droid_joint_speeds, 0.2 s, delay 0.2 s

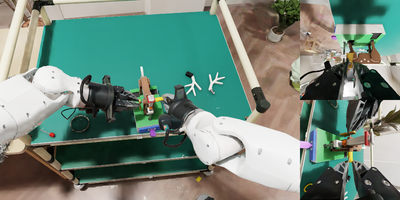R joints -27 -40 1 -105 -1 33 8, 547 -69 123, 77 36 -53, 55 5 83, 12. L joints 1 -64 39 -55 93 14 51, 540 11 133, 10 -85 -52, 99 11 0, 11. Camera 179 6 746, 51 -5 -86, -9 -100 1

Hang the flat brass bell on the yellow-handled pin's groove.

[0.00, 0.00, 0.00, 0.00, 0.00, 0.00, 0.00, 1.00, 0.00, -0.01, 0.00, 0.01, -0.01, 0.00, 0.00, 1.00]
